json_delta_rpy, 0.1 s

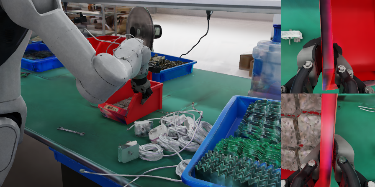R 448 -271 74, 44 17 -88, 9 -99 -15, 6. L 563 227 219, 68 -12 -73, -2 -99 15, 8. Camera -477 -1029 525, 72 61 -33, 64 -77 0

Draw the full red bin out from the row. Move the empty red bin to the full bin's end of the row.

{"right": {"position": {"x": -3.6, "y": 0.0, "z": -0.1}, "grip": 0.00}, "left": {"position": {"x": -0.2, "y": -9.6, "z": 0.4}, "rotation": {"roll": 0.1, "pitch": 0.1, "yaw": 0.3}, "grip": 0.00}}
